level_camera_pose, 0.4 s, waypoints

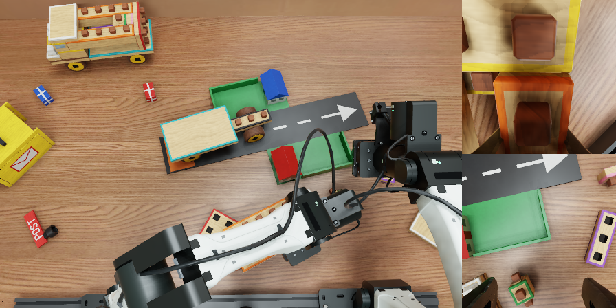R 281 729 261, -1 91 42, 100 0 3, 61. L 121 825 106, 0 100 0, 46 0 -89, 31. Camera 899, 0 94 34, 100 0 0
R570682315499591542600500503061 L530706276500600500546500411031

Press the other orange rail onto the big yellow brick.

L528711276495600499545502411000
